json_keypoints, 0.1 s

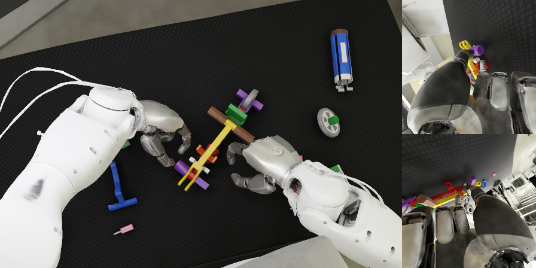R 363 -42 91, 8 49 -87, -100 7 -5, 19, tips -41 -83 194, -39 -109 195, -20 -77 100, 0 -78 94, 18 -84 82. L 425 76 70, -59 -7 -81, 63 -67 -40, 28, tips -44 78 194, -42 114 194, -22 77 101, -3 78 96, 16 84 85. Camera 239 62 940, 25 -6 -97, -24 -97 0
{"right": {"points": [353.6, -101.8, 194.9, 382.4, -43.8, 92.0, 343.8, -41.1, 90.0], "thumb": [-41.1, -83.0, 194.2], "index": [-38.8, -109.0, 194.5], "middle": [-20.2, -77.0, 100.2], "ring": [-0.5, -78.4, 94.3], "little": [17.6, -84.4, 81.9]}, "left": {"points": [495.7, 84.0, 167.2, 440.4, 59.7, 60.8, 410.4, 91.5, 79.8], "thumb": [-43.8, 78.1, 193.7], "index": [-42.2, 113.8, 193.8], "middle": [-22.1, 76.9, 101.4], "ring": [-3.4, 78.4, 96.1], "little": [16.0, 83.7, 84.9]}}

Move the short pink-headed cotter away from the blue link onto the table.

{"right": {"points": [353.7, -101.8, 194.8, 383.4, -43.8, 92.0, 342.9, -41.0, 90.0], "thumb": [-41.0, -83.3, 194.0], "index": [-38.7, -108.8, 194.4], "little": [17.7, -84.3, 82.0]}, "left": {"points": [496.2, 89.0, 169.8, 442.4, 64.8, 62.5, 411.1, 97.0, 82.2], "thumb": [-43.7, 78.3, 193.6], "index": [-42.0, 113.2, 193.6], "ring": [-3.5, 78.4, 96.0]}}
